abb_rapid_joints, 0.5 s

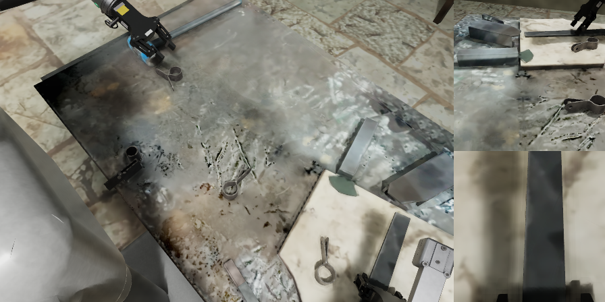R joints 97 95 -126 -112 80 29 -3, 395 -377 43, 53 16 -83, 29 -96 0, 57. L joints -12 74 19 -85 -49 0 -74, 407 289 174, 23 -85 -47, -97 -26 0, 36. Camera 129 -237 689, 34 37 -86, 74 -67 0
T_ROB_R: MoveAbsJ [97.0,95.4,-125.8,-111.7,80.1,29.4,-3.2], vmax, fine, tool0;
T_ROB_R: g_MoveTo 56.7;
T_ROB_L: MoveAbsJ [-12.1,74.4,19.1,-85.0,-48.8,-0.1,-74.1], vmax, fine, tool0;
T_ROB_L: g_MoveTo 36.4;

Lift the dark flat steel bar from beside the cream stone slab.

T_ROB_R: MoveAbsJ [96.1,94.1,-127.1,-110.5,80.1,27.1,-3.6], vmax, fine, tool0;
T_ROB_R: g_MoveTo 57.6;
